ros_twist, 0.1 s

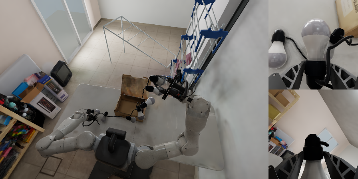R 337 -180 853, 34 94 8, 64 -30 71, 40. L 289 369 118, 43 -24 -87, -6 -97 24, 40. Camera -139 -166 1412, 56 14 -82, 24 -97 0

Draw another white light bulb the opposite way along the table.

right_twist: {linear: {x: 0.000, y: 0.000, z: 0.000}, angular: {x: 0.00, y: 0.00, z: 0.00}}
right_gripper: {position: 0.000}
left_twist: {linear: {x: -0.166, y: -0.112, z: -0.120}, angular: {x: 0.04, y: 0.46, z: -0.11}}
left_gripper: {position: 0.000}
